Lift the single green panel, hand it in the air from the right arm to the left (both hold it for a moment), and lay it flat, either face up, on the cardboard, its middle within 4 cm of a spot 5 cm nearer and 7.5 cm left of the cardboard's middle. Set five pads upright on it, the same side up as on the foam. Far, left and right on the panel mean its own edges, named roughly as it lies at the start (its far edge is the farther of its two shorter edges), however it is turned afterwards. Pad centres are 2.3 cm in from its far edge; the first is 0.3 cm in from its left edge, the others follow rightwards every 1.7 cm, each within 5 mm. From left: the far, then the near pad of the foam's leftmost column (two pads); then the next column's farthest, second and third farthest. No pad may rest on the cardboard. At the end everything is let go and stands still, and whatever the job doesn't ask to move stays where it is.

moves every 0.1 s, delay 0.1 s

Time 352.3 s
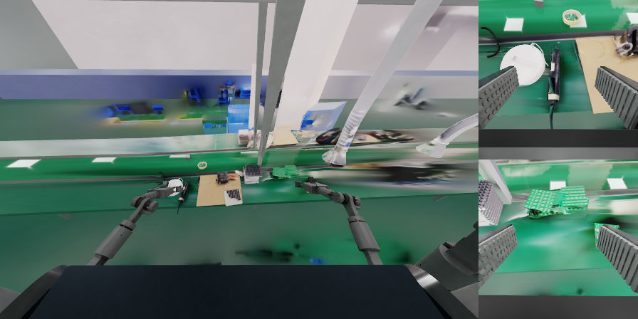C543 R609685390500565576600500500082e612634254 L393691383501569572600498500082e390633250 E500543

B518498500
B519498500
B519498500
B519498500
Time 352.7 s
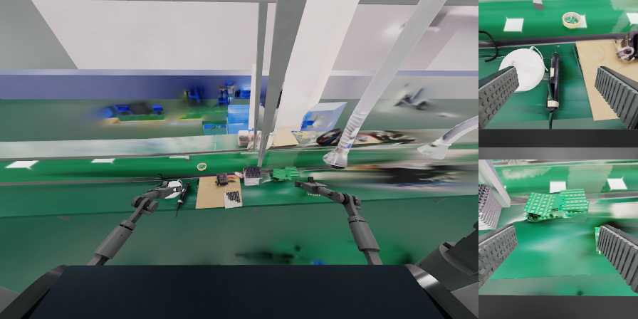C543 R609684392500565576600500500082e612633255 L393690385501569572600498500082e390633251 E500543

B518498500
B518498500
B518498500
B518498500
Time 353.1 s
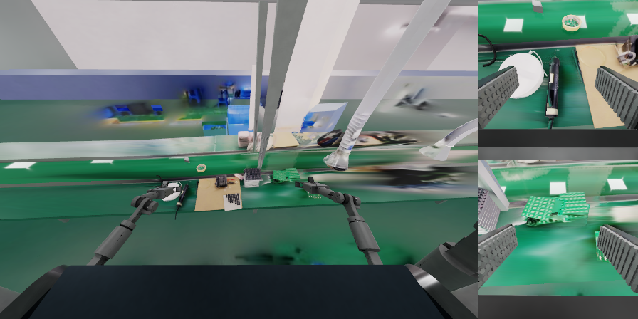C543 R606682392499565576600500501082e610631256 L390688385501569572600498500082e388631251 E500543

B518498500
B518498500
B518498500
B518498500
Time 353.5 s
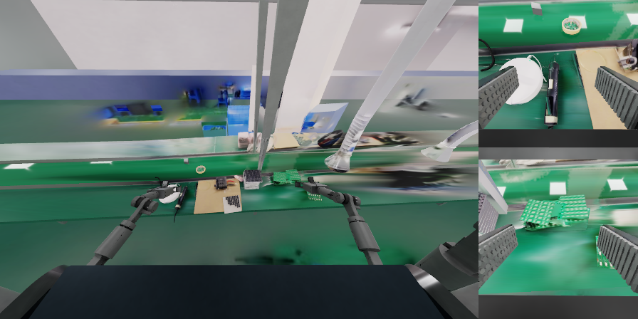C543 R605681391500565576600500501082e608630255 L389687384501569572600498500082e386629250 E500543

B518498500
B518498500
B518498500
B518498500
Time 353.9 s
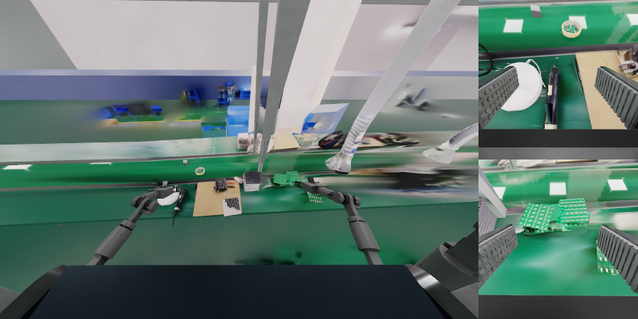C543 R606685392500565576600500501082e610634256 L390692385501569572600498500082e388634251 E500543

B519498500
B519498500
B519498500
B518498500
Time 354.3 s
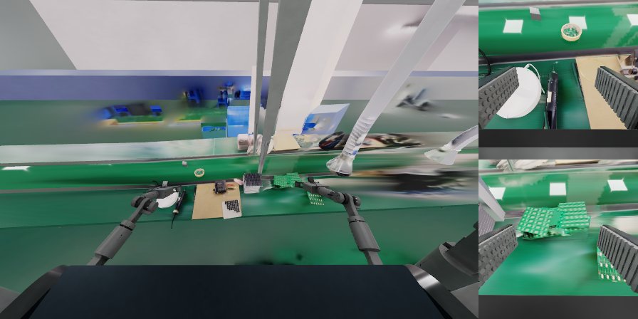C543 R608684393500565576600500500082e610632256 L392690388502569572600498499082e388632254 E500543

B518498500
B518498500
B518498500
B518498500
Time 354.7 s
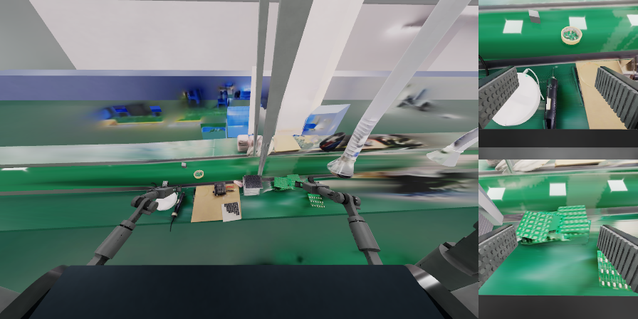C543 R609684391500565576600500500082e611633254 L393690385502569572600498499082e389633252 E500543

B518498500
B518498500
B518498500
B518498500
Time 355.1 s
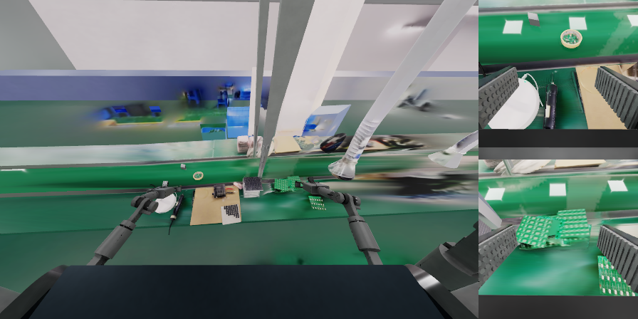C543 R607684392500565576600500500082e610633256 L391690385501569572600498500082e388632252 E500543

B518498500
B518498500
B518498500
B518498500
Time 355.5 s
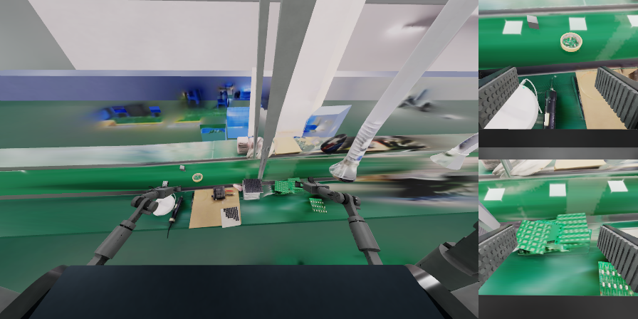C543 R606683389501565576600500499082e608632252 L390690384502569572600498499082e386632251 E500543

B518498500
B518498500
B519498500
B519498500
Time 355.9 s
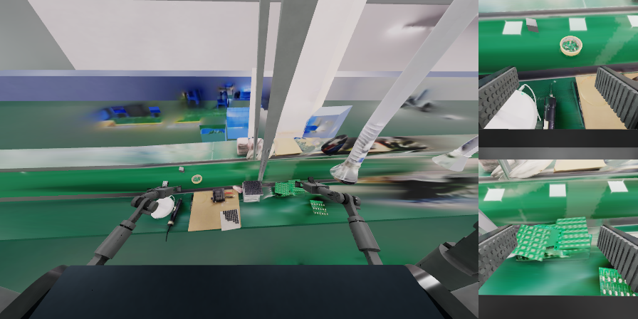C543 R608685393499565576600500501082e612634256 L392691385501569572600498500082e390634251 E500543

B518498500
B518498500
B518498500
B518498500
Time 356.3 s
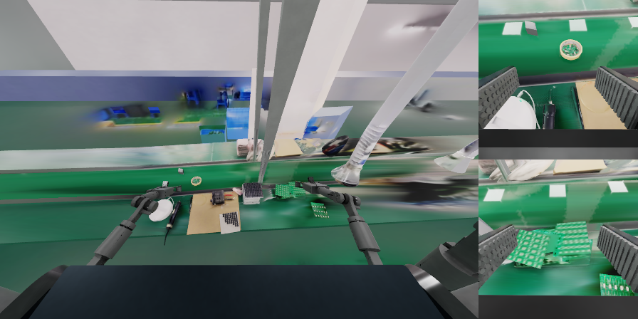C543 R605686392500565576600500501082e609635256 L389692385501569572600498500082e387634252 E500543

B518498500
B518498500
B518498500
B518498500
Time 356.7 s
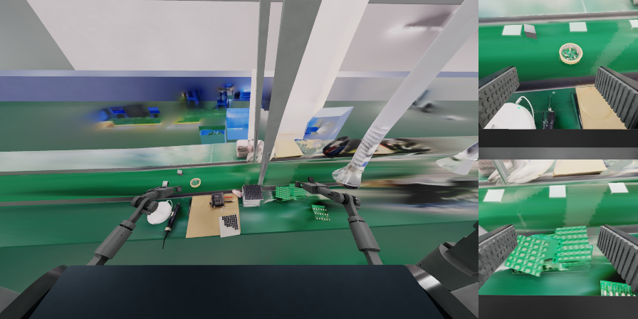C543 R609686389499565576600500501082e613635253 L393693382501569572600498500082e391635248 E500543

B518498500
B518498500
B518498500
B519498500
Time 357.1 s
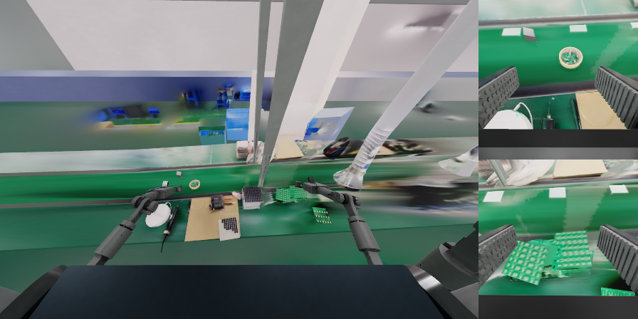C543 R607682394500565576600500500082e610631257 L391688387501569572600498500082e388631253 E500543

B519498500
B519498500
B518498500
B518498500
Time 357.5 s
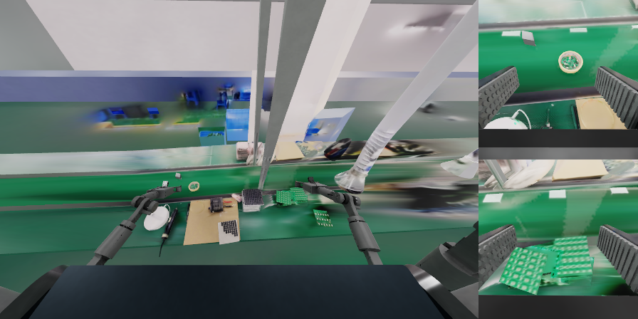C543 R608685390500565576600500500082e611634254 L392692385502569572600498499082e389634251 E500543

B518498500
B518498500
B518498500
B518498500
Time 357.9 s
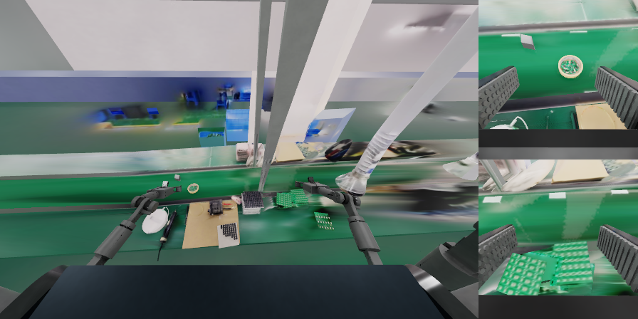C542 R610682393500565576600500500082e613630257 L394688387501569572600498500082e391630253 E500543

B518498500
B518498500
B518498500
B518498500
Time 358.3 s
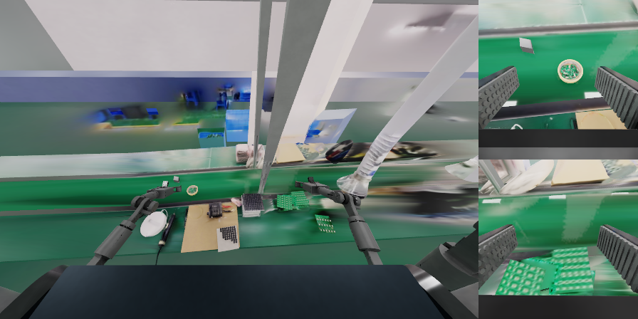C543 R606688392500565576600500500082e609637256 L390695387501569572600498500082e386637253 E500543

B518498500
B513498500
B508498500
hold
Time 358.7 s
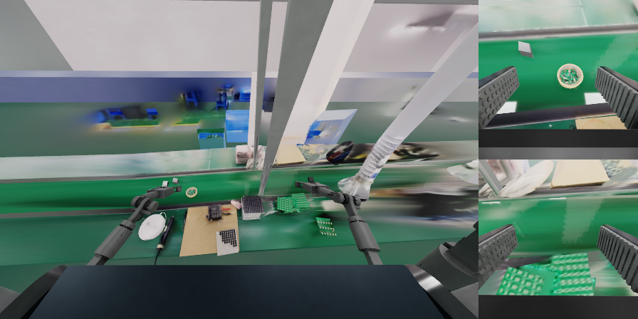C543 R608683391500565576600500500082e611632255 L392689386501569572600498500082e389631252 E500543

hold
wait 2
R500499500500503503460 L500499500500488487460
R500500500500506507460 L500500500500476474460
R500500500500507508460 L502500501500472471460
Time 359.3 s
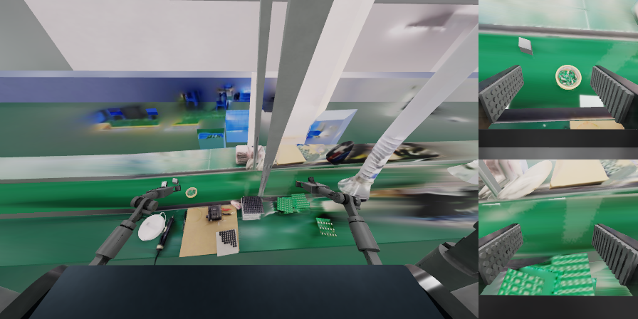C542 R609682393500565576600503497064e610631257 L391689386501569572598486512064e392631253 E500543

R500500500500507508470 L501499501499472471469e515501502
R500500500500507508490e501500499 L502499501499472470489e508500502
R500500499500506508500e504499499 L499500500500473472500
R501499499500506507500 L501500500500473471500
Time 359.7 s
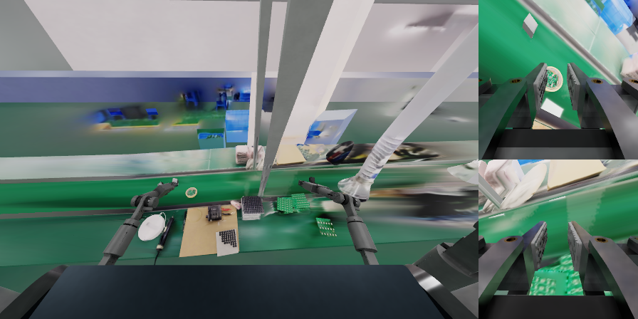C542 R608682393500565576598516487024e607632257 L392689387501569572569447549023e400632254 E500543

R500500500500507507500 L502499500500472471500e510500502
R499500500500504504500e501500500 L501499501500484484500e499500500
Re507499500
hold
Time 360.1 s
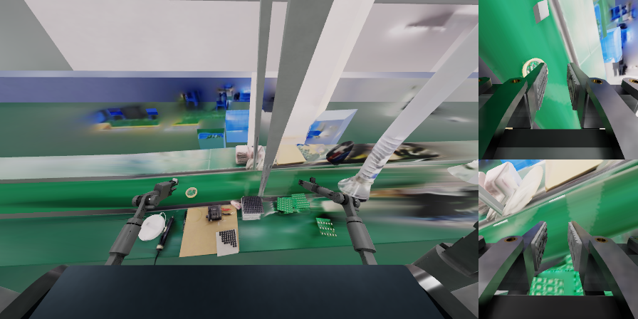C542 R608683393500565576595523480024e606632256 L393688388502568573533431564023e406632255 E500543

hold
hold
R501502499499501501500e503499500
R504509495497503504500e505499501
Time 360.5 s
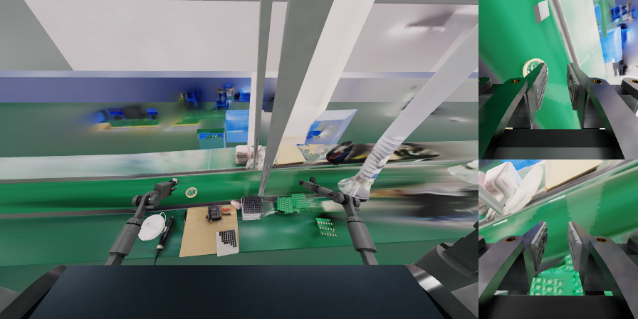C542 R608683393500566576595523480024e607632257 L393688388502568573533431564023e406632255 E500543

R508518490494505507500e508499502
R512527485491509509500e511498504
R517532480488512511500e514497505
R521536475486514512500e517497506
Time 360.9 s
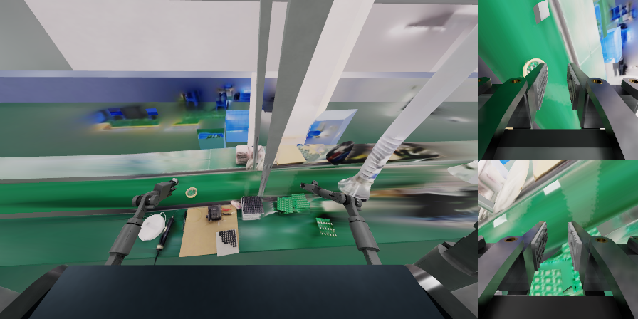C542 R612692387500573568589531467024e611631258 L393688388502568573533431564023e406632255 E500543

R525537470485518513500e519496506
R527537466483520513500e520495507
R529535462483522512500e520494508
R532532460483525511500e521494507
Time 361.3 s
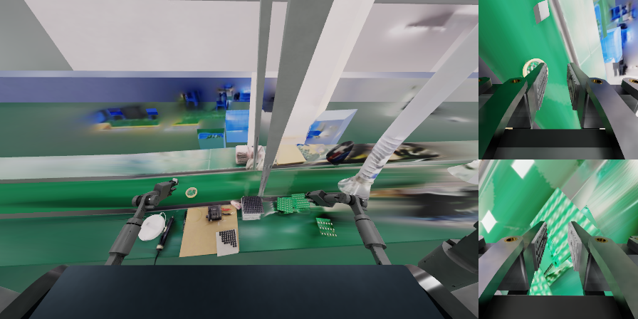C542 R622708373500587548568536436024e619630260 L393688388502568573533431564023e406632255 E500543

R532529457482526510500e521493508
R532523458483526508500e521492509
R531517459484526506500e520492508
R529513460485525505500e518492507
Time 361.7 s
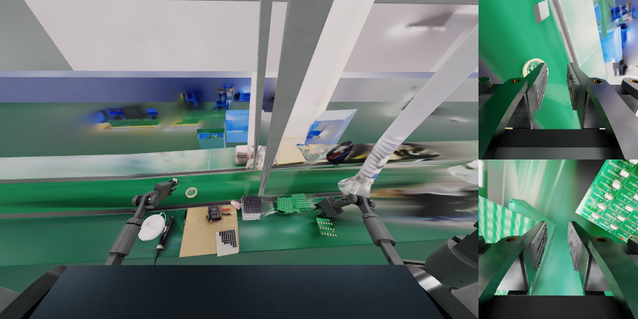C542 R635720355501597524532522408024e627627263 L393688388502568573533431564023e406632255 E500543

R525509465487523504500e516493507
R522506469489520502500e514493506
R518503474490517501500e511494505
R513501481493512500500e508495505
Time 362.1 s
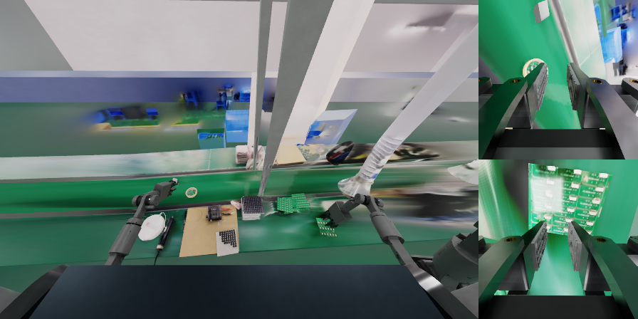C542 R644724340500600505498505400024e633624266 L393688388502568573533431564023e406632255 E500543

R508500491496507500500e505497502
R504500496e502499501
hold
hold
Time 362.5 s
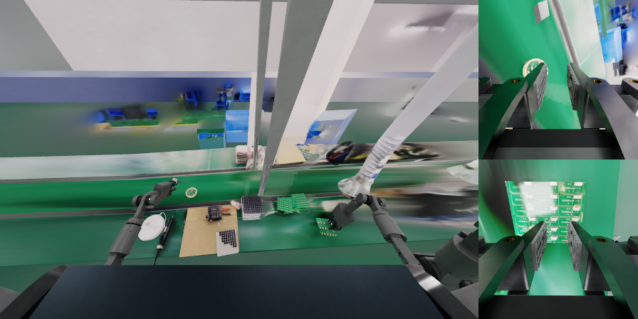C542 R647724336500600499489499401024e635623267 L393688388502568573533431564023e406632255 E500543

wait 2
R503503501e501499501
R511512502e504497506
R520520501e506494511
R526522499e508493514
